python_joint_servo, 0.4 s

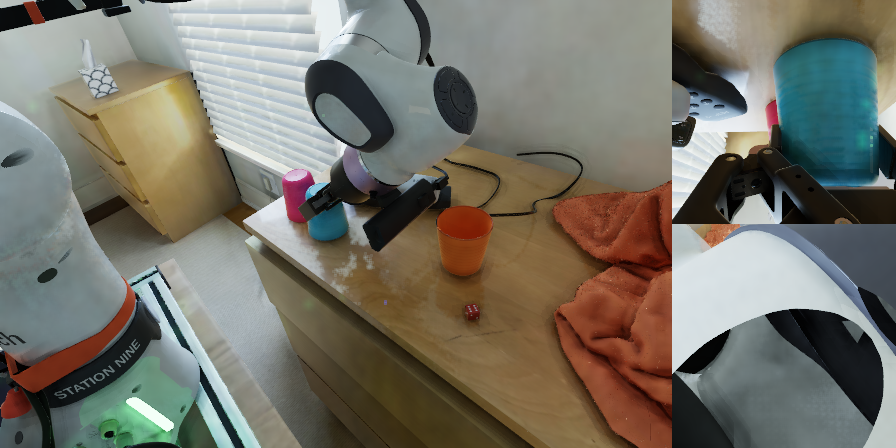R joints 19 16 -26 -147 66 119 -160, 363 103 55, -11 74 -66, -99 -12 3, 66. Camera 98 -380 438, 40 67 -62, 78 -61 -16
arm.servo_j([0.328, 0.278, -0.450, -2.560, 1.155, 2.069, -2.798])
arm.gripper.move(0.066)

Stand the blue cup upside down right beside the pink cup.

arm.servo_j([0.329, 0.266, -0.450, -2.570, 1.159, 2.074, -2.792])
arm.gripper.move(0.089)
